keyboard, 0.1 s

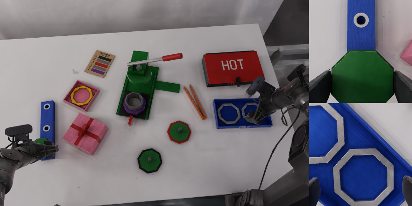R 367 817 355, -17 97 18, 69 -1 72, 92. L -381 791 205, -6 90 42, 99 -1 16, 69. Camera 860, 0 91 42, 100 0 0

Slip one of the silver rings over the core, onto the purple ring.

L> x13
